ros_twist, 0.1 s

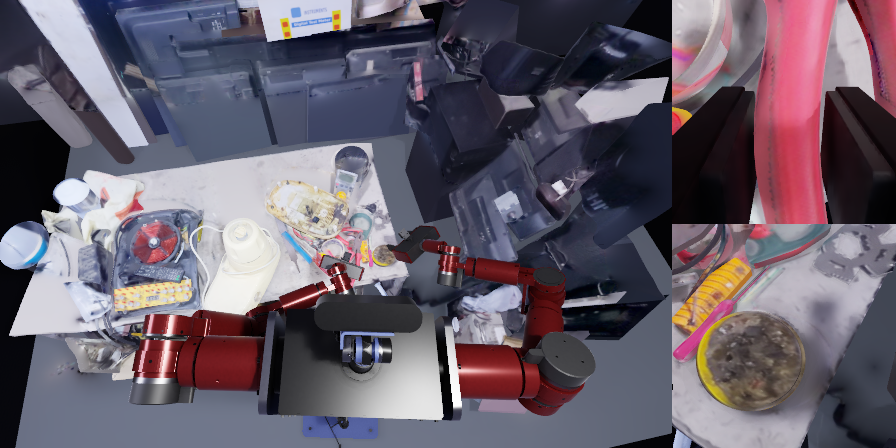R 487 -179 153, 44 43 -79, 69 -72 0, 73. L 412 14 74, 39 -13 -91, -32 -95 0, 20. Camera -85 47 1392, 46 1 -89, 3 -100 1

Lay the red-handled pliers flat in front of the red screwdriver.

right_twist: {linear: {x: 0.000, y: 0.000, z: 0.000}, angular: {x: 0.00, y: 0.00, z: 0.00}}
right_gripper: {position: 0.072}
left_twist: {linear: {x: -0.003, y: 0.010, z: -0.008}, angular: {x: 0.00, y: 0.00, z: 0.00}}
left_gripper: {position: 0.000}
